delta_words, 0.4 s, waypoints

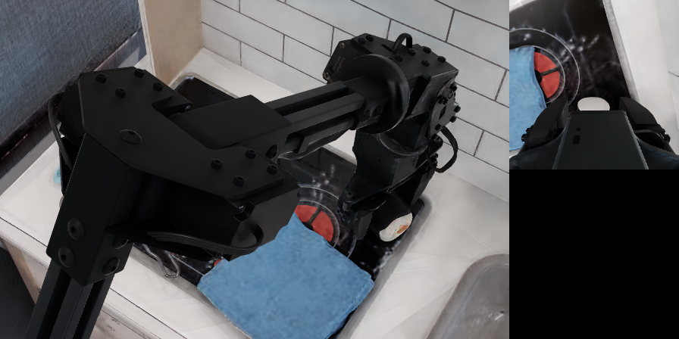R 110 573 368, 0 100 1, 81 0 59, 51. Camera 601, 0 82 58, 100 0 0

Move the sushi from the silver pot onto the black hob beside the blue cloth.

R left 5 up 46 near 8 tipnear 1 open 1
